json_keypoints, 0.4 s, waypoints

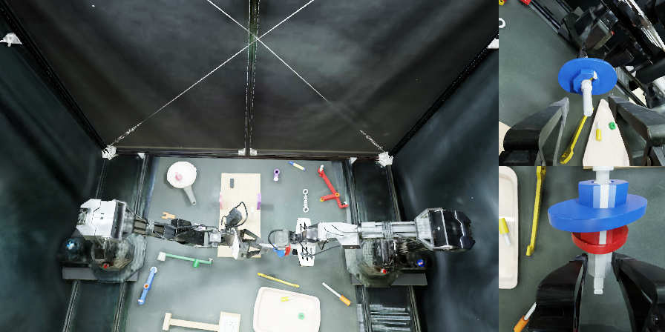R 14 -168 122, 0 26 -97, 100 0 0, 22. L 14 -59 150, 0 -97 -26, -69 -19 70, 42. Camera -218 11 1249, 43 -1 -90, 2 -100 2
{"right": {"points": [14.6, -199.3, 237.8, -6.8, -168.1, 122.0, 35.2, -168.1, 121.8]}, "left": {"points": [13.1, 56.4, 181.7, -7.6, -65.3, 171.9, 34.9, -53.5, 128.8]}}

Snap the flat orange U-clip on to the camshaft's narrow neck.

{"right": {"points": [14.6, -199.2, 237.8, 4.3, -168.1, 121.9, 24.3, -168.0, 121.9]}, "left": {"points": [32.8, 136.9, 195.8, 19.9, 18.8, 164.9, 59.8, 33.7, 135.0]}}
